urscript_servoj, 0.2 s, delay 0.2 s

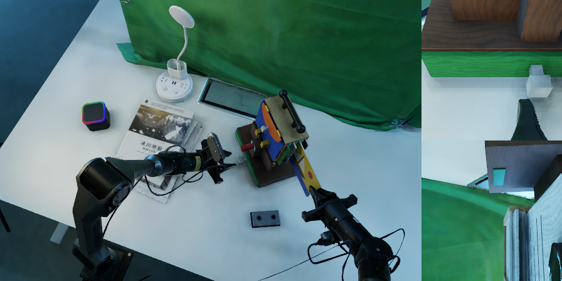R joints -5 80 -42 79 39 78, 352 -192 181, 64 56 -53, -63 77 5, 4. L joints -22 112 -53 60 -31 -34, 405 58 54, 52 -65 -55, -78 -62 0, 35. Camera 31 -19 1020, 39 15 -91, 35 -94 0
servoj([-0.0937, 1.3900, -0.7329, 1.3813, 0.6816, 1.3611]) # right
rq_move(245) # right
servoj([-0.3756, 1.9546, -0.9230, 1.0465, -0.5342, -0.5868]) # left
rq_move(165) # left

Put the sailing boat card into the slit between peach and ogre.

servoj([-0.0459, 1.4080, -0.8060, 1.2627, 0.6504, 1.5167]) # right
rq_move(255) # right
rq_move(164) # left
